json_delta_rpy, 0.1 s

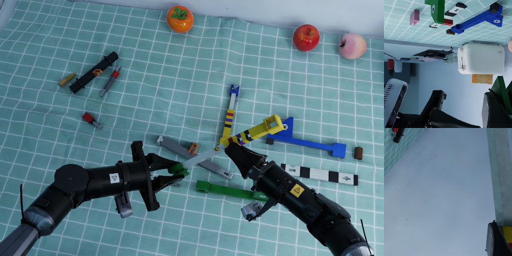R 300 -33 270, 56 83 -6, -38 32 87, 19. L 258 80 208, 38 -80 -46, 90 43 0, 23. Camera -5 3 1022, 41 6 -91, 15 -99 0

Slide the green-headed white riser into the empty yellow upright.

{"right": {"grip": 0.00}, "left": {"position": {"x": 0.8, "y": -2.1, "z": 1.8}, "rotation": {"roll": 0.1, "pitch": -0.1, "yaw": 0.1}, "grip": 0.00}}
